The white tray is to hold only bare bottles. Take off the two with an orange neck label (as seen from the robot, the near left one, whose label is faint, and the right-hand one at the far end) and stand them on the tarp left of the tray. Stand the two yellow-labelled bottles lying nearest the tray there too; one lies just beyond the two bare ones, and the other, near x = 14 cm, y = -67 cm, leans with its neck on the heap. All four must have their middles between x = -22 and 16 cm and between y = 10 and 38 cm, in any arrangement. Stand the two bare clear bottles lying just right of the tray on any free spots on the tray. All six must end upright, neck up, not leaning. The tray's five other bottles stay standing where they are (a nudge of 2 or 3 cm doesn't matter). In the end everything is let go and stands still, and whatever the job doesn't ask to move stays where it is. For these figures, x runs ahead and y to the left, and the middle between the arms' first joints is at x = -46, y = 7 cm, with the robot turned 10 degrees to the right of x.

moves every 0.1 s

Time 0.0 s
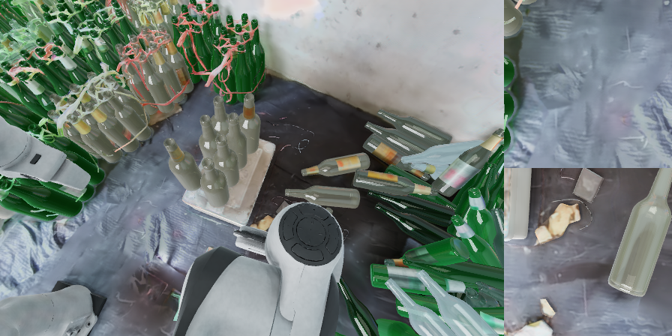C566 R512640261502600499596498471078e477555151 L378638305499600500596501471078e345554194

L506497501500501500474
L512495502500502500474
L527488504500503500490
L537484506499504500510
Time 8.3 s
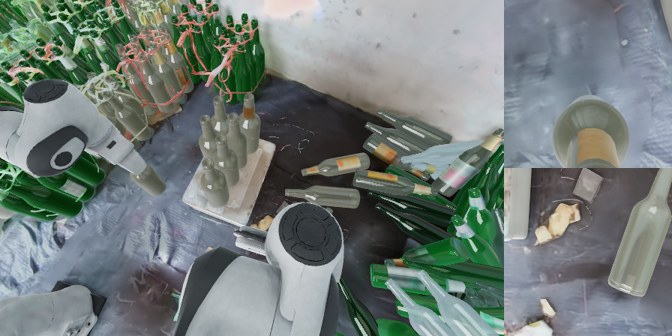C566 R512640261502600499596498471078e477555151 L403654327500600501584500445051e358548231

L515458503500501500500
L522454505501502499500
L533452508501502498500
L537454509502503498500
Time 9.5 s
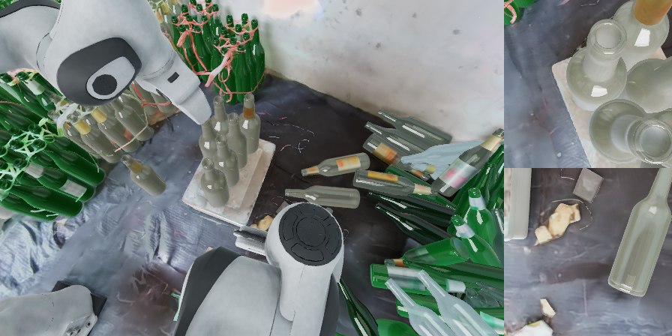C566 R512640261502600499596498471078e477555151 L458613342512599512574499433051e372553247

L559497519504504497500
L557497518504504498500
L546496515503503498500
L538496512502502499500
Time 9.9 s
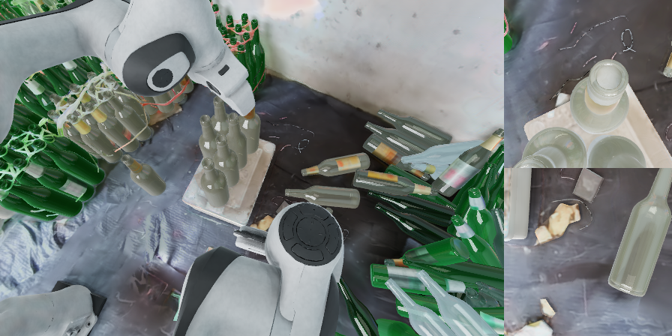C566 R512640261502600499596498471078e477555151 L480613349517597516570499428051e382561259

L522497508
L515497505501501500500
L506498502
hold
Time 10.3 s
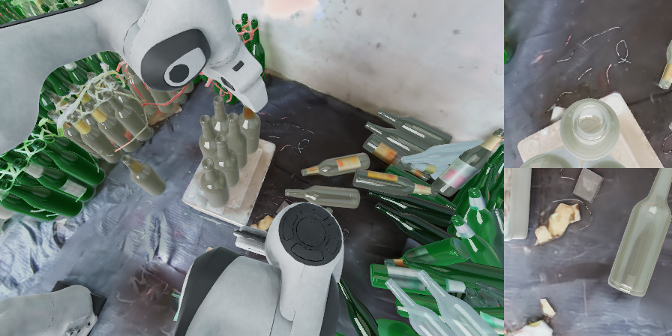C566 R512640261502600499596498471078e477555151 L486612351518597517569500428051e387564263

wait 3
L502504501
L505508504
L511517509
L515523513
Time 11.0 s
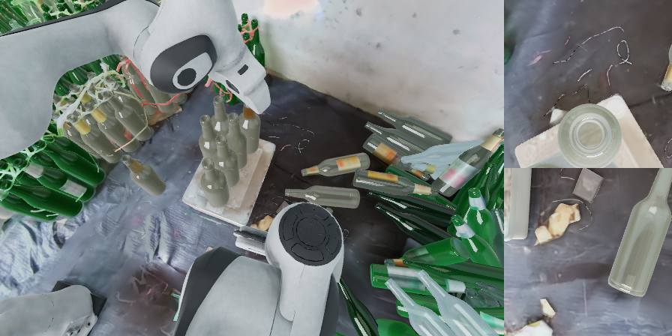C566 R512640261502600499596498471078e477555151 L488617353517597516569500427051e388567265

L514525512
L511522510
L506516506
L504514504
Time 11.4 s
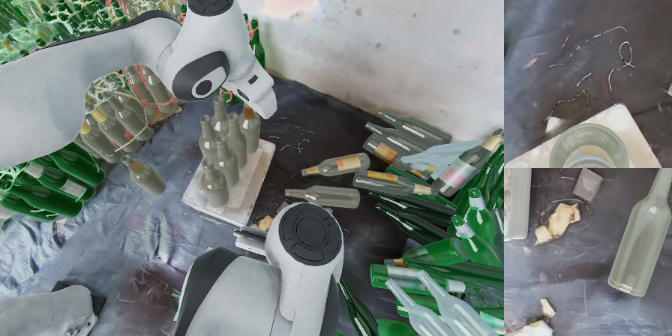C566 R512640261502600499596498471078e477555151 L492626356517597516569500427051e392572269

L502510502
L501506501
L500502501501500500460
L500501501500500500460
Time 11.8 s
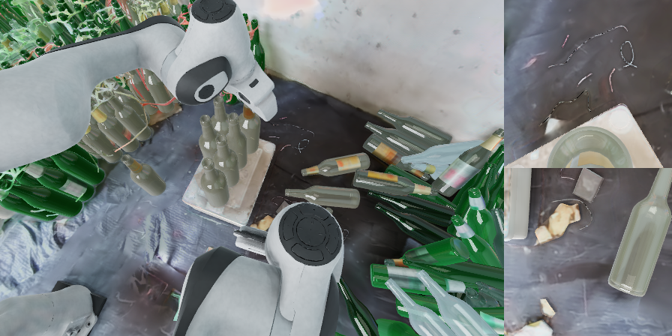C566 R512640261502600499596498471078e477555151 L493629357517597517569500427032e393573270

L500501500500500500463
L500501500500500500473
L500501500500500500472
L500501500500500500472
L502495501
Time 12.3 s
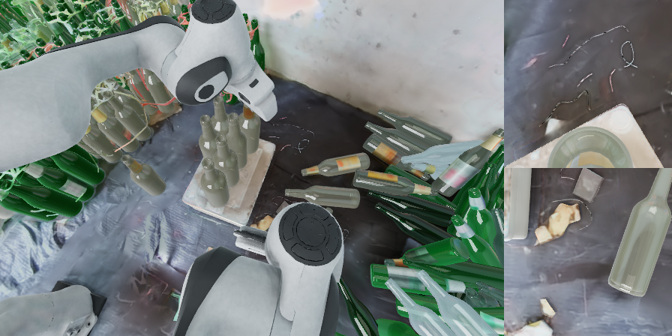C566 R512640261502600499596498471078e477555151 L493629357517597517569500427028e393573270

L503490502
L506479504
L507470505
L505473505
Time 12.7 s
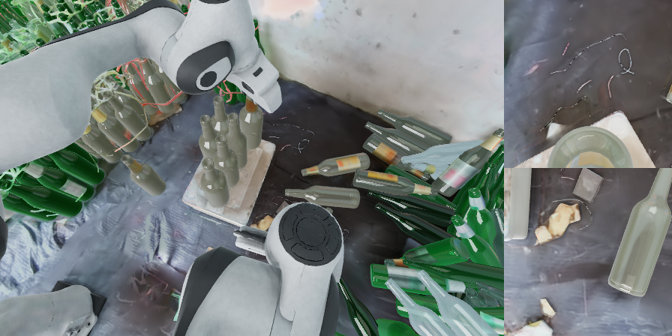C566 R512640261502600499596498471078e477555151 L495621358517597517569500427028e395575271

L504482504
L502492503
L501496501
L500496500
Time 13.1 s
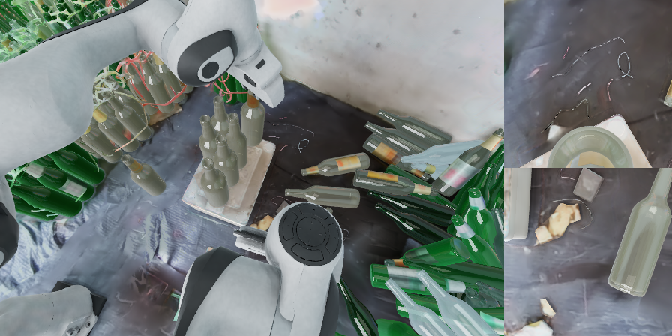C566 R512640261502600499596498471078e477555151 L496619359517597516569500427028e396577272

L499496500
L500496500
L500496500
L500497500
hold
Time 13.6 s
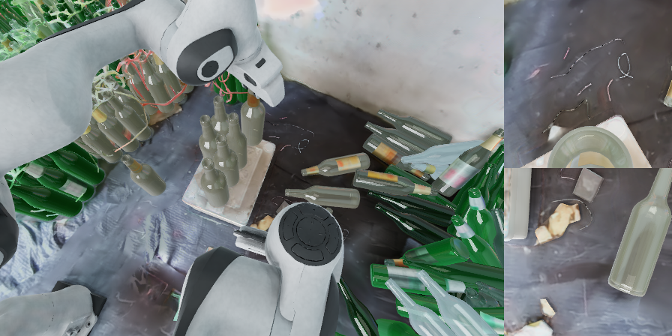C566 R512640261502600499596498471078e477555151 L496618359517597517569500427028e396576271

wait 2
L496500505502500499490
L492500510503500498490
L481500518505500497490
L472501523506500497490
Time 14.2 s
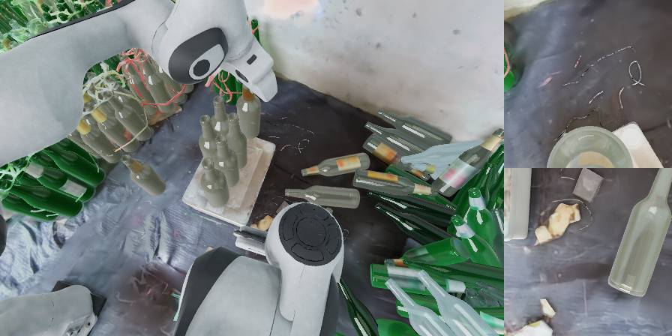C566 R512640261502600499596498471078e477555151 L490617365520595522569503428028e392573271

L458501527507500497490
L450502527506500498490
L442503517502498499490
L439504507498497499490
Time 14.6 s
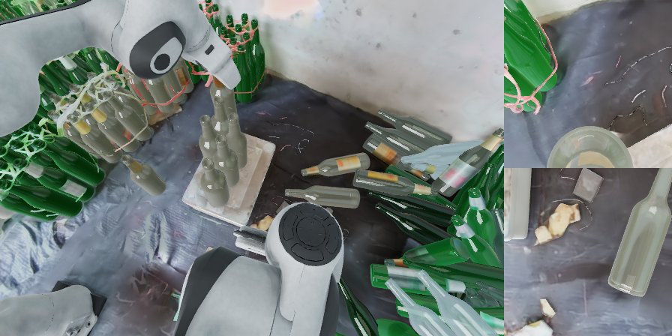C566 R512640261502600499596498471078e477555151 L468618375520594528571506430028e382565268

L438506494495495500490
L437507488494493501490
L443515480494493501490
L448521476495492501490
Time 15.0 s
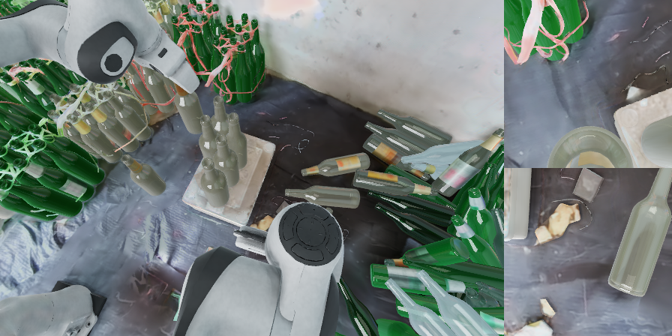C566 R512640261502600499596498471078e477555151 L442622370516596522578502437028e371557258

L455534473497492500490
L460540472498493500490
L467547471499493499490
L470549471500493499490
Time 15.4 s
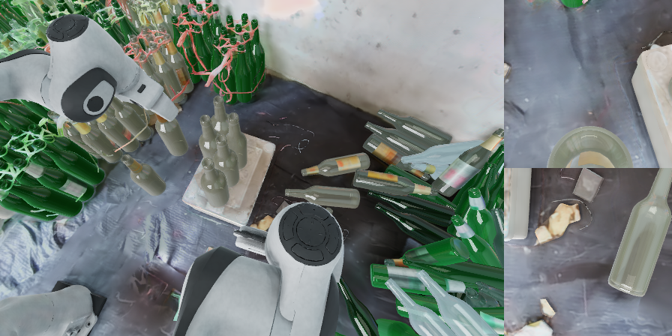C566 R512640261502600499596498471078e477555151 L425640358513597520584500446028e366552250

L477544476501495499490
L481539480501496499490
L489527490501497499490
L493522494
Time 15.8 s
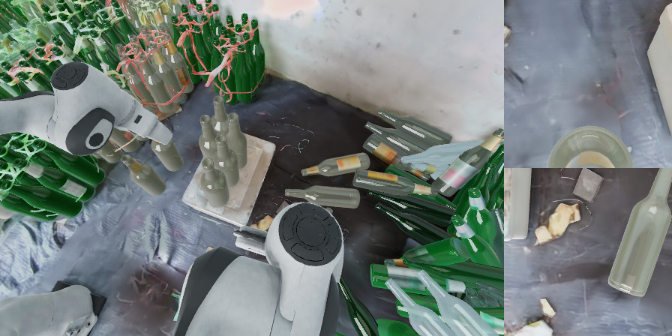C566 R512640261502600499596498471078e477555151 L418655351512597521587500450028e365552248

L499515499
L500512500
L500507501
L500504500
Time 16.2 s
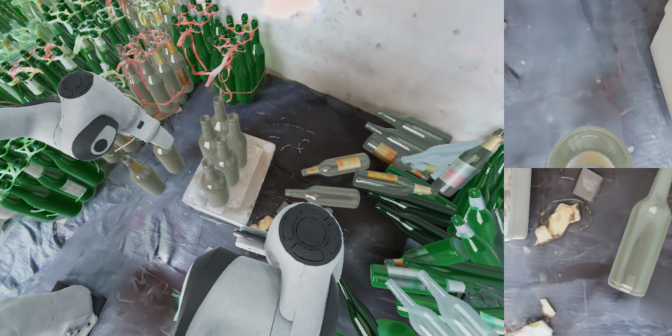C566 R512640261502600499596498471078e477555151 L418659351512597521587500450028e366552250

L500502500500499500525
L500501501500499500525
L500501501500499500524
L500502499
